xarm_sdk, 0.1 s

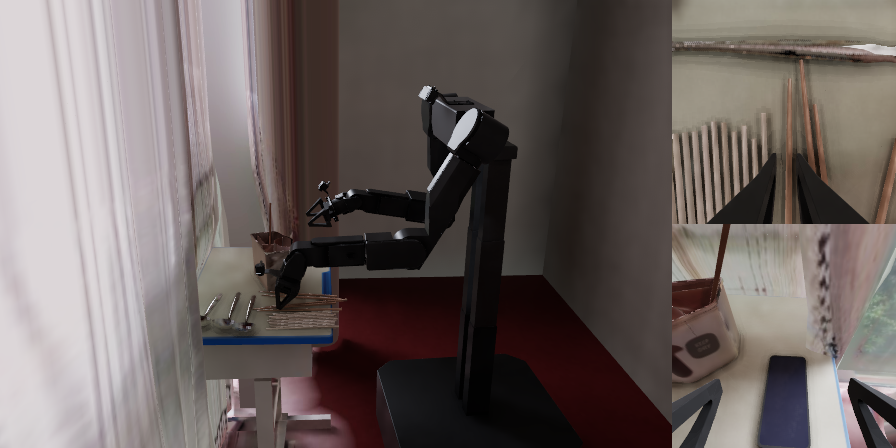R 444 -230 145, 92 1 -38, 2 -100 1, 99. L 558 176 24, 35 -3 -94, -8 -100 0, 16. Camera 549 1788 861, -9 -93 -34, -100 10 0
right.set_servo_cartesian([443.5, -229.7, 144.8, 178.7, -67.4, 2.1])
right.set_gripper_position(844)
left.set_servo_cartesian([558.0, 176.2, 24.0, -180.0, -20.3, -4.4])
left.set_gripper_position(132)

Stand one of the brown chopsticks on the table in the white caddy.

right.set_servo_cartesian([444.5, -229.4, 147.8, 178.7, -67.4, 2.2])
right.set_gripper_position(843)
left.set_servo_cartesian([556.9, 176.0, 17.9, -179.9, -20.3, -4.1])
left.set_gripper_position(134)
